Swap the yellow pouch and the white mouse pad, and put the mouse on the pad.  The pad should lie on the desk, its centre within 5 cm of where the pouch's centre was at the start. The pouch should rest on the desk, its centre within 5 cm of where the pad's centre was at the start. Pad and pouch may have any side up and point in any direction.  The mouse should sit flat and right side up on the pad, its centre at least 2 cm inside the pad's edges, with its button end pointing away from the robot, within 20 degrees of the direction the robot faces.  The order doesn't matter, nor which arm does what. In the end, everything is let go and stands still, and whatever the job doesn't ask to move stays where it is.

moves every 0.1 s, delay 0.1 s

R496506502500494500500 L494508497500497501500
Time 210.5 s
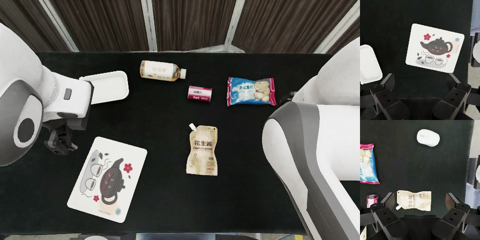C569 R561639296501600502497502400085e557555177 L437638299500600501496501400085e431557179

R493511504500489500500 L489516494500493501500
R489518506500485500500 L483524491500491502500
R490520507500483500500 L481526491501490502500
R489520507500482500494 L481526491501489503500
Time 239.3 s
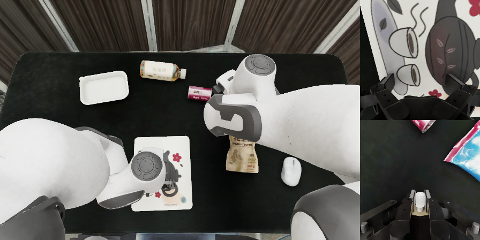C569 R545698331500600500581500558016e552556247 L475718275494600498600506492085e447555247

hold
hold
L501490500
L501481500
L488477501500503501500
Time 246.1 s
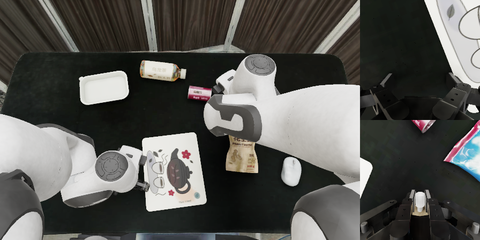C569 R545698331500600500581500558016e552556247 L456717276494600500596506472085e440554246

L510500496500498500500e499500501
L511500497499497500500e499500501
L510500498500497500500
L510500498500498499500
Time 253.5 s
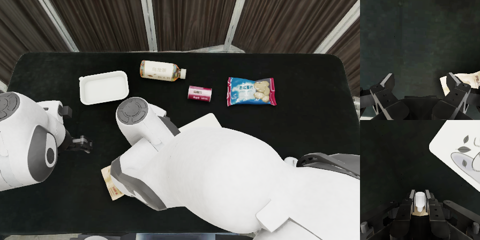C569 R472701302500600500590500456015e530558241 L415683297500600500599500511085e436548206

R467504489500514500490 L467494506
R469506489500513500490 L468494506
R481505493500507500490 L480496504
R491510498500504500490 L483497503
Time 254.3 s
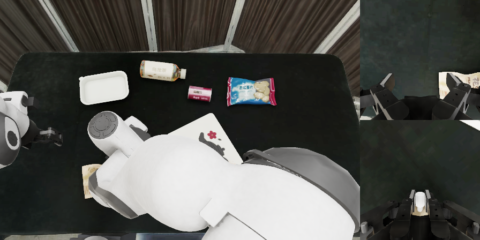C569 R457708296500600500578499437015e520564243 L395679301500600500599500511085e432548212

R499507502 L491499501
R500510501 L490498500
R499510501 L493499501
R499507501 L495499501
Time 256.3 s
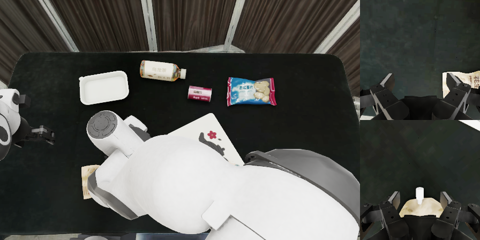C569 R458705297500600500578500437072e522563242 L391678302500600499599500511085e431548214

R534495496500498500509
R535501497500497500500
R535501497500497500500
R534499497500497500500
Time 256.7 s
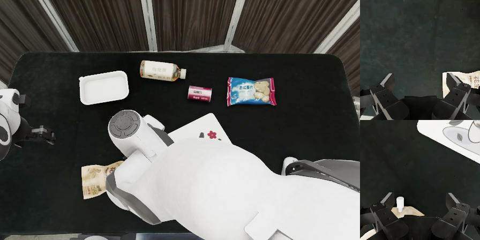C569 R472703295501600500580499440085e529558239 L391678302500600499599500511085e431548214

R534499497500497500500
R534500497500497501500
R535500498500497501500
R534500497500497501500
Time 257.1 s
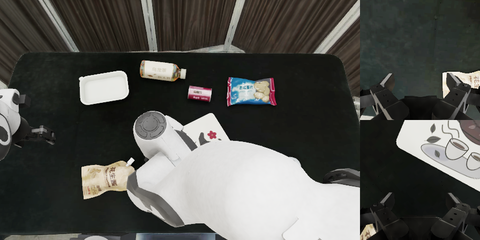C569 R486703295501600500582499443085e536555236 L391678302500600499599500511085e431548214

R534500497500497500500
R534500497
R535500497501498500500
R535499497501497500500
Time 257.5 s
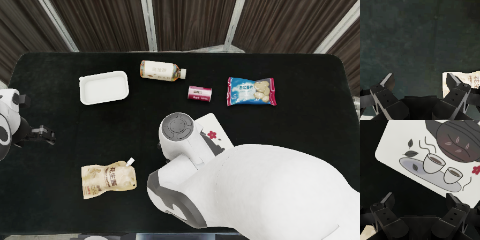C569 R500703294501600499584499446085e541552234 L391678302500600499599500511085e431548214

R534499497500497500500
R534500498500497501500
R534500498500497501500
R535500496500497500500
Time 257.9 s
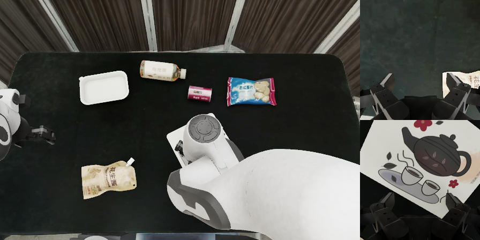C569 R514703293500600500587499450085e547551231 L391678302500600499599500511085e431548214

R534499497500497500500
R534500498501497500500
R535501497501497500500
R535500497
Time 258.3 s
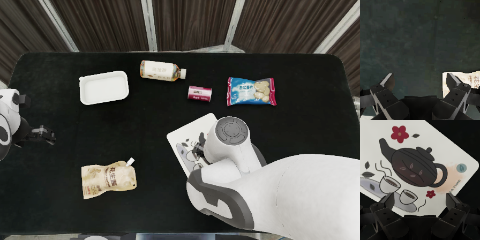C569 R529703292501600500589499454085e552550228 L391678302500600499599500511085e431548214

R535499498500497500500
R535499498500497501500
R535500497500497500500
R534500497500497500500
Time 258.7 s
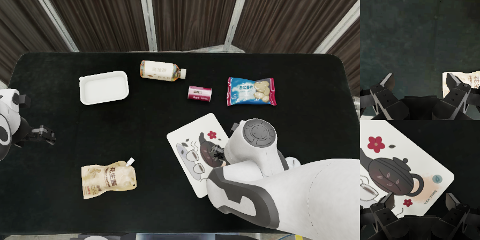C569 R543703291500600500590500457085e557549226 L391678302500600499599500511085e431548214

R534500497500497500500
R535500497500497501500
R535500497501497500500
R534500497501497500500
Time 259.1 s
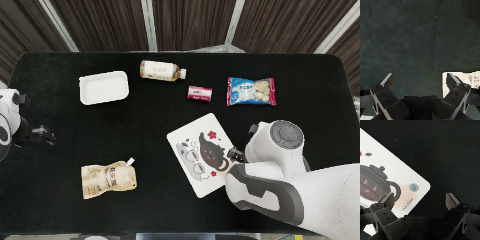C569 R557703290500600500592500461085e561549225 L391678302500600499599500511085e431548214

R534500497500497500500
R535500498500497500500
R535500498
R534501497500497500500
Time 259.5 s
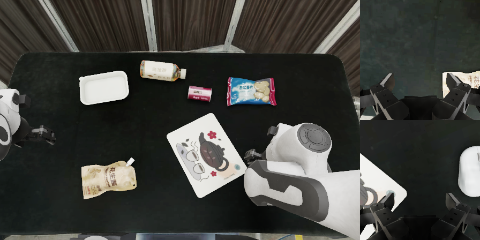C569 R571703289500600500594500465085e564549224 L391678302500600499599500511085e431548214

R535501497500496500500
R536501498
R532501498500498500500
R520501499
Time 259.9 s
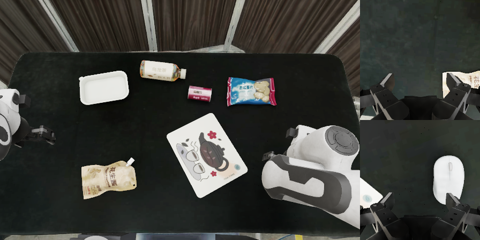C569 R586703288500600501595500469085e566549224 L391678302500600499599500511085e431548214

R515501500499498500500
R515501499
R518501498
R514501499500499500500
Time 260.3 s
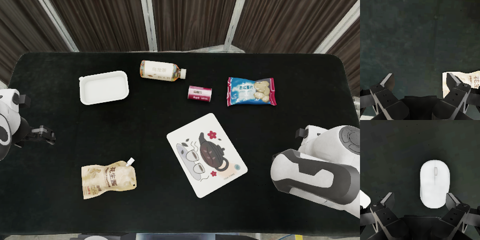C569 R593704287501600500596499471085e567550226 L391678302500600499599500511085e431548214

R508501500
R507501500
R508500499
R508500499
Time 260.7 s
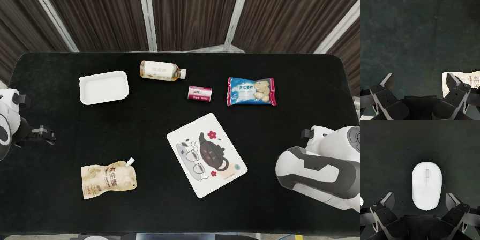C569 R596704287501600500596499472085e568550227 L391678302500600499599500511085e431548214

R508501499500499500500
R508501500
R506501500
R503500500
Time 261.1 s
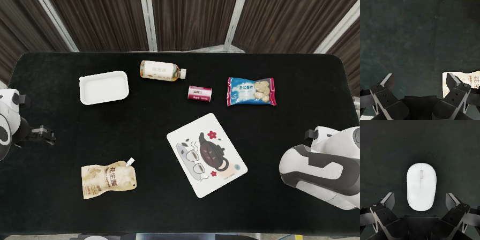C569 R599704287501600500596499473085e568550228 L391678302500600499599500511085e431548214

hold
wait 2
R500508500
R500515501500501501500
R500514502
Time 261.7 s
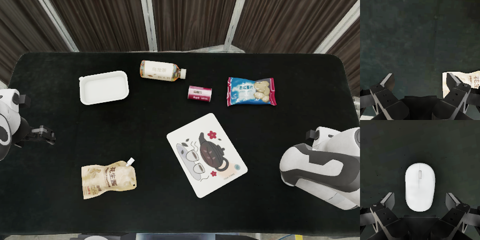C569 R600705286500600500596500472085e568550230 L391678302500600499599500511085e431548214

R500511504
R500508503
R501511500
R501511501500501499500
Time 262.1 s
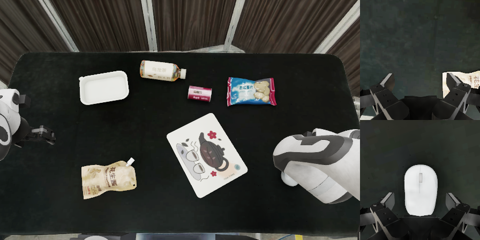C569 R600710287500600500596500472085e565553238 L391678302500600499599500511085e431548214

R500507502
R500506501
R501507500
R501508501
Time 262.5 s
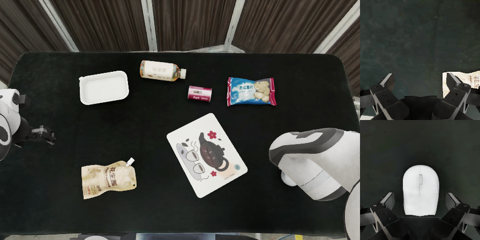C569 R599713287500600500596500471085e565555243 L391678302500600499599500511085e431548214

R501506501
R500503501
hold
hold
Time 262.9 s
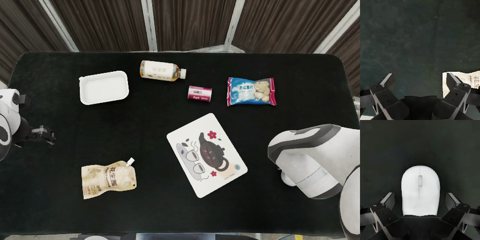C569 R600715287500600500596500471085e565556246 L391678302500600499599500511085e431548214

hold
R501500501500500500460
R501501500500500500460
R500501500500500500460
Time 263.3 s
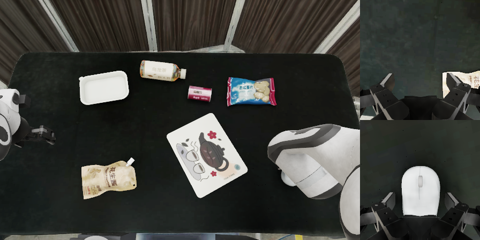C569 R600715287500600500596500471078e565556246 L391678302500600499599500511085e431548214

R500501500500500500460
R500500501500500500460
R500500500500500500460
R500500500500500500460
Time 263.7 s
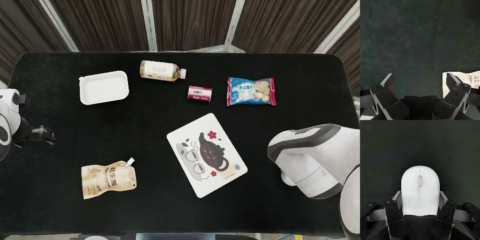C569 R600715287500600500596500471058e565556246 L391678302500600499599500511085e431548214

R500500500500500500460
R500489500
R500479500
R498463500
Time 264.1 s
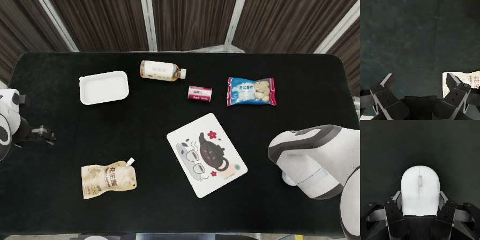C569 R600713287501600500596499471058e566555243 L391678302500600499599500511085e431548214

R498456498
R494456499e520488420
R489456500499499500490e514493425
R478472502499497499490
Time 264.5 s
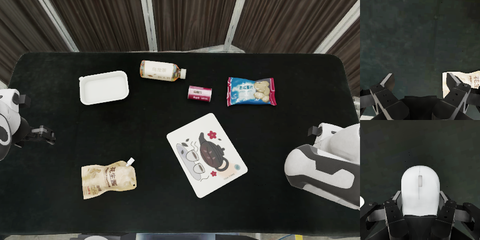C569 R598697288500600501596500472058e570549221 L391678302500600499599500511085e431548214

R470491504499497500490
R465503507500497499490
R466500509500497500490
R468498508500497500490
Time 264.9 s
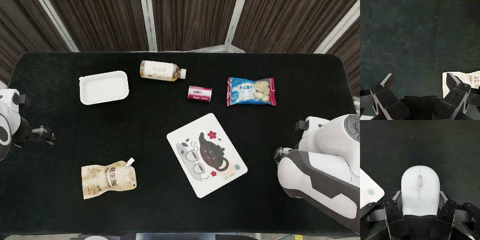C569 R586693290500600500597500477058e570549210 L391678302500600499599500511085e431548214

R466498507500497500490
R466499507500496500490
R467500506500496501490
R467500507500497501490
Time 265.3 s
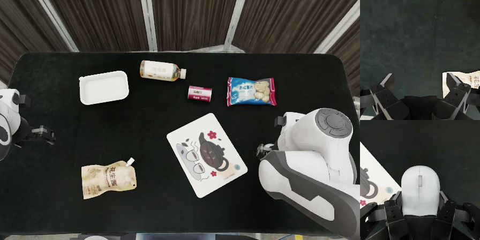C569 R573692293500600500598500482058e568548211 L391678302500600499599500511085e431548214

R467500508500497500490
R466500509500497499490
R466500509500497500490
R467500508500497500490
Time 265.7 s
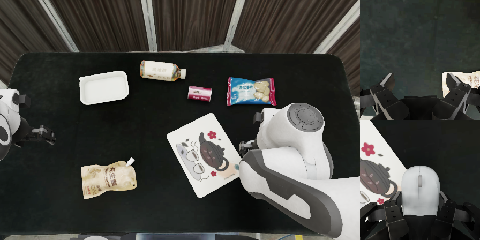C569 R559692296500600500599500488058e566548214 L391678302500600499599500511085e431548214

R468500508500497500490
R467500508500497500490
R467500508500497500490
R467500508500497500490
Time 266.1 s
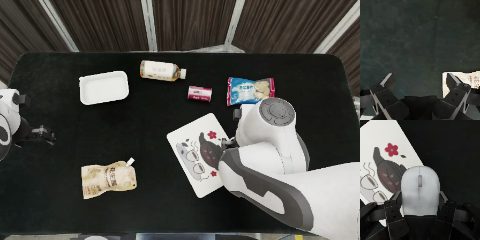C569 R545692299500600500600500493058e562548219 L391678302500600499599500511085e431548214

R467500508500497500490
R467500508499496500490
R467501508499496500490
R472510507
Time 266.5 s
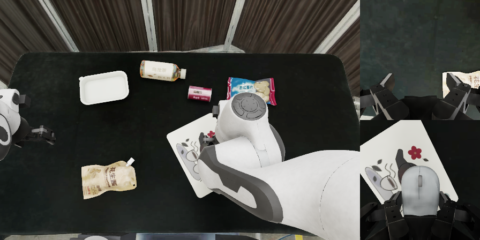C569 R532692302500600500600500499058e557549224 L391678302500600499599500511085e431548214

R478519505500498500490
R490528503
R496528502
R500525501
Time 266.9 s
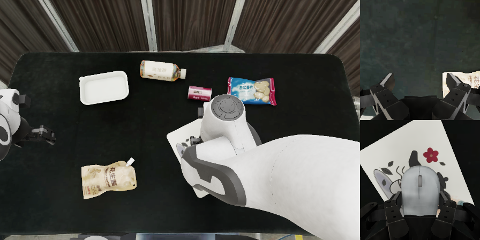C569 R525700304500600500600500502058e549551233 L391678302500600499599500511085e431548214

R499520501
R498516501
R499513501
R500511501
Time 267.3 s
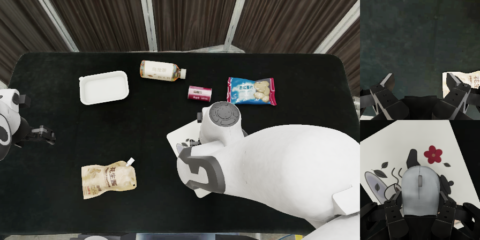C569 R524709304500600500600500502058e543554240 L391678302500600499599500511085e431548214

R500509501
R500507501
R500506501
R500507501
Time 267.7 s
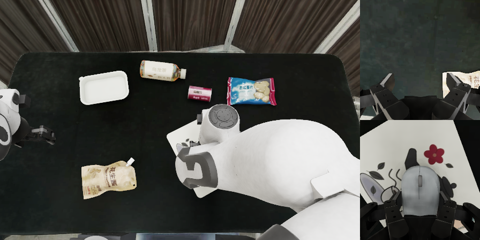C569 R525712304500600500600500502058e541556244 L391678302500600499599500511085e431548214

R499507501
R499505501
R499502501
hold
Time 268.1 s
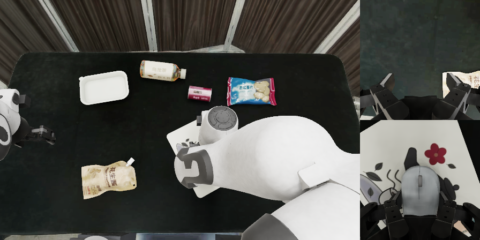C569 R524715304500600500600500502058e540557246 L391678302500600499599500511085e431548214

hold
hold
R500500500500500500527
R500500500500500500527
R500499500500500500527
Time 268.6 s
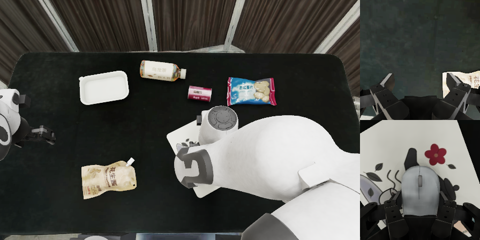C569 R524714304500600500600500502061e540557246 L391678302500600499599500511085e431548214

R500498500500500500521
R500489500500500500513
R500479500
R501465498
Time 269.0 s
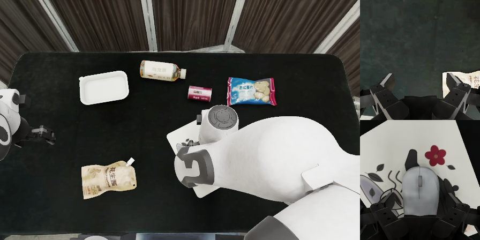C569 R524712304500600500600500502085e541556243 L391678302500600499599500511085e431548214

R501458497
R502459497
R501462498
R501474498
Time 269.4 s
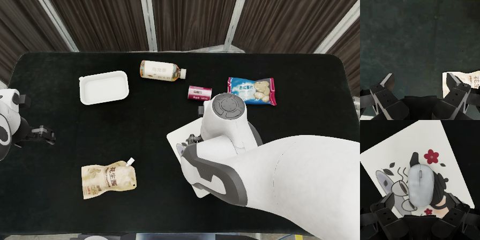C569 R524696304499600500600501502085e551550230 L391678302500600499599500511085e431548214

R501480499
R502492499
R502497499
hold
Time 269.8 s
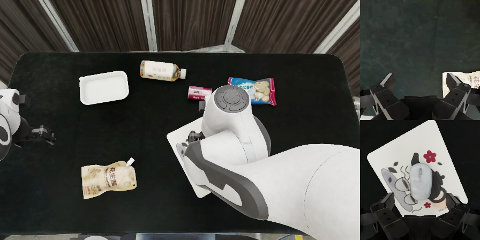C569 R524689304500600500600500502085e556549224 L391678302500600499599500511085e431548214

hold
hold
hold
hold
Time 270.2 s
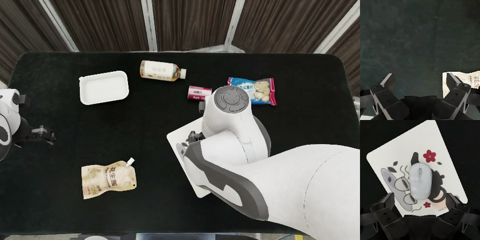C569 R524689304500600500600500502085e556549224 L391678302500600499599500511085e431548214

hold
hold
hold
hold
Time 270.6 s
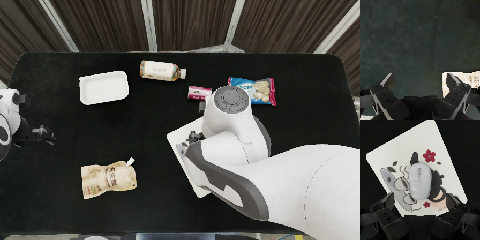C569 R524689304500600500600500502085e556549224 L391678302500600499599500511085e431548214

hold
hold
hold
hold
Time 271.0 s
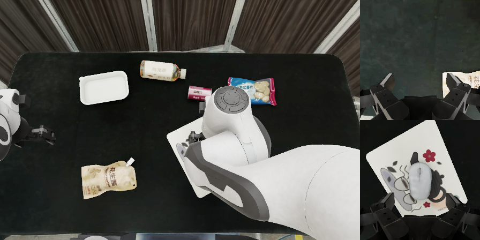C569 R524689304500600500600500502085e556549224 L391678302500600499599500511085e431548214

hold
hold
hold
hold
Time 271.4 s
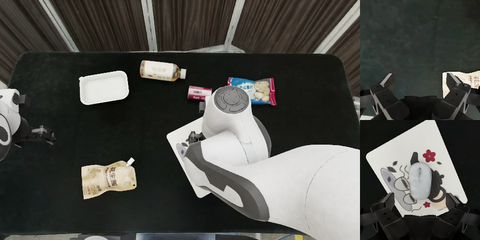C569 R524689304500600500600500502085e556549224 L391678302500600499599500511085e431548214

done
